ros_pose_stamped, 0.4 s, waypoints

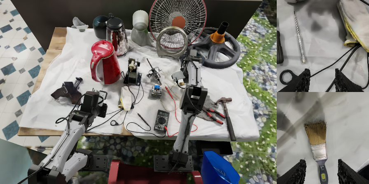R 512 -358 48, 16 -16 -97, 97 23 12, 40. L 277 161 131, 59 -15 -79, -26 -97 -1, 32. Camera -101 -21 968, 49 -2 -87, 0 -100 2
right_pose: {position: {x: 0.5119, y: -0.3580, z: 0.0481}, orientation: {x: 0.620, y: 0.776, z: -0.014, w: 0.114}}
right_gripper: {position: 0.0398}
left_pose: {position: {x: 0.2774, y: 0.1608, z: 0.1313}, orientation: {x: 0.939, y: -0.124, z: 0.319, w: 0.038}}
left_gripper: {position: 0.0323}

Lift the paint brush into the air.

right_pose: {position: {x: 0.5182, y: -0.3733, z: 0.0237}, orientation: {x: 0.627, y: 0.769, z: -0.032, w: 0.123}}
left_gripper: {position: 0.0330}
